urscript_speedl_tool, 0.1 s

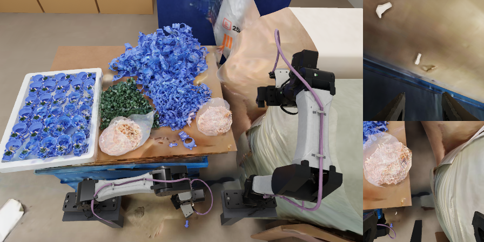R 337 575 473, 0 88 47, 100 0 1, 90. L 24 1214 281, -9 97 21, -84 4 -54, 35. Camera 1335, 2 83 55, 100 -3 0

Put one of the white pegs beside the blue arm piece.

speedl(in_tool([0.000, 0.000, 0.000, 0.00, 0.00, 0.00]), a=5) # right
rq_move(0) # right
speedl(in_tool([0.004, -0.007, 0.112, 0.05, -0.04, 0.46]), a=5) # left
rq_move(152) # left
